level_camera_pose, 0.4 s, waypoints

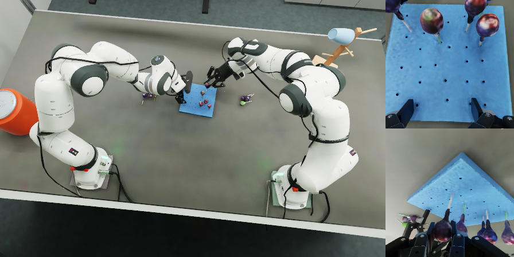R 102 1117 672, -70 67 -25, 48 18 -86, 27. L -21 1188 634, 37 93 -5, -14 0 -99, 85. Camera 1206, 2 94 34, 100 -2 0
R525779418430567475548518414027 L495797408537593495486500401085

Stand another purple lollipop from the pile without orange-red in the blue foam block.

R524778420429565474550521416000 L494797409537593495486500401085
